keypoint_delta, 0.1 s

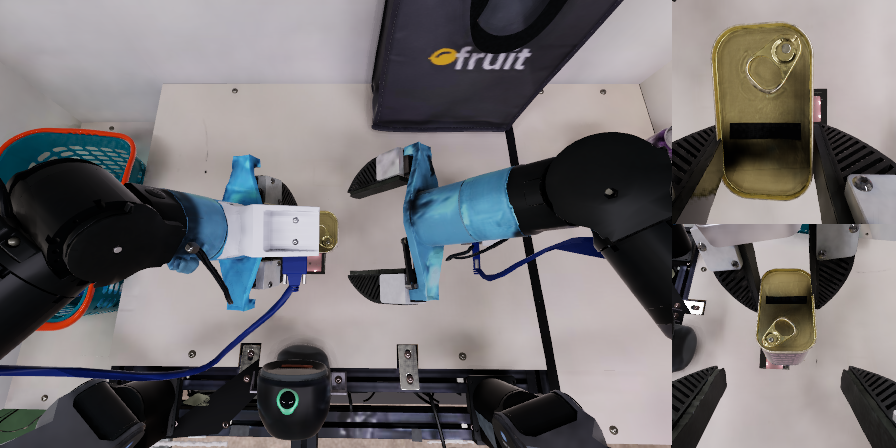R 28 378 98, -63 78 8, 1 -9 100, 96. L -70 402 104, 35 91 20, -4 23 -97, 55. Camera 731, -1 96 28, 100 1 0

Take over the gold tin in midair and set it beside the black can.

R491505501501499514501501487 L500500500502491539499509460
